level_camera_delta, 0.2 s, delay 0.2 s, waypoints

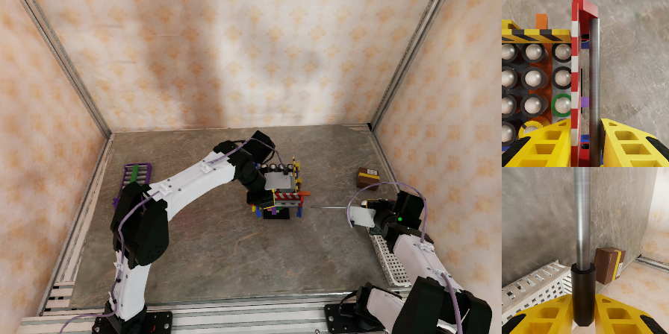R 385 730 422, 1 66 75, 0 -75 66, 15. L 71 678 422, 50 87 2, -1 3 -100, 20. Camera 833, 1 78 62, 100 -2 0

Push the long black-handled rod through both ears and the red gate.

R501501499500500500485 L500503500501499499480
